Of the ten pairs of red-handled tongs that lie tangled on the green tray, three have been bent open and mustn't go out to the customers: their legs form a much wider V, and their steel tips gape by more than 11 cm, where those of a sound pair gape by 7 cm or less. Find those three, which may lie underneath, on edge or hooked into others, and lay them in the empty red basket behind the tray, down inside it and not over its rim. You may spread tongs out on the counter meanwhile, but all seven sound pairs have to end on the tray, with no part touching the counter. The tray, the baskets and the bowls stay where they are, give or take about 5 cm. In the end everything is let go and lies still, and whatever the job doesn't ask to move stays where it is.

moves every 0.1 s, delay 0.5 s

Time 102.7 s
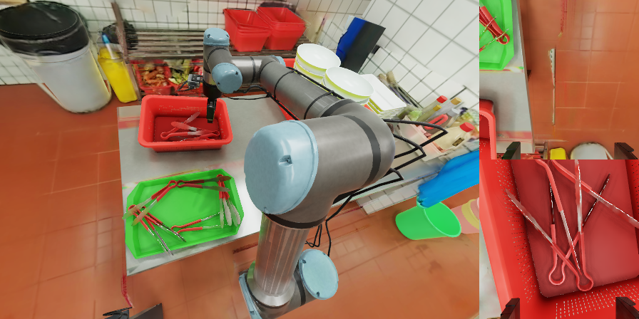C556 R496651399500600500502500600088 L391589291484588545406500466087

hold
hold
hold
hold
hold
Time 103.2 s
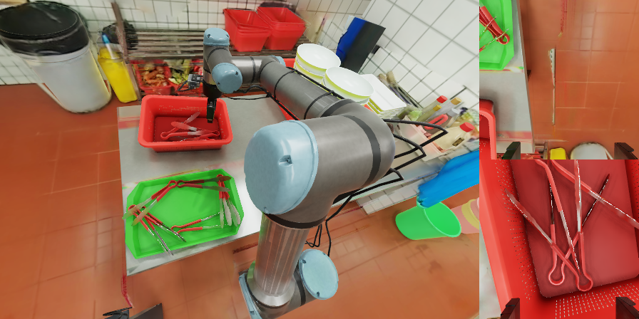C556 R495651399500600500502500600088 L391589291484588545406500466087

hold
hold
hold
hold
hold
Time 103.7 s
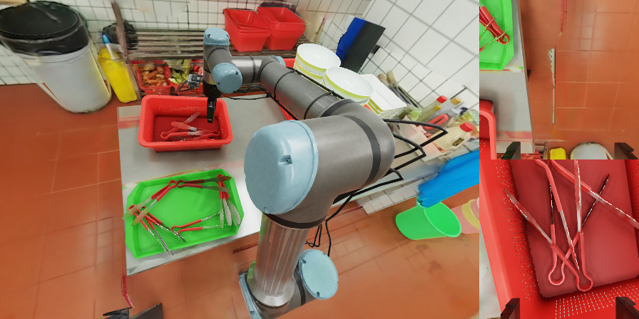C556 R495651399500600500502500600088 L391589291484588545406500466087

done
